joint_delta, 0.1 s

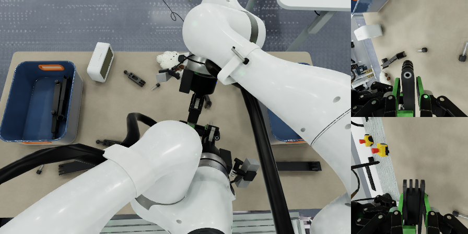R joints 20 43 5 -67 26 72 -48, 480 -65 121, -69 19 -70, 67 -20 -72, 34. L joints -39 13 -14 -118 71 151 -1, 456 -113 122, 68 -20 -71, -68 22 -70, 31. Camera 300 3 717, 33 -4 -94, -2 -100 3

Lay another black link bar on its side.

R500500500500500500500467 L500500501500500500500469
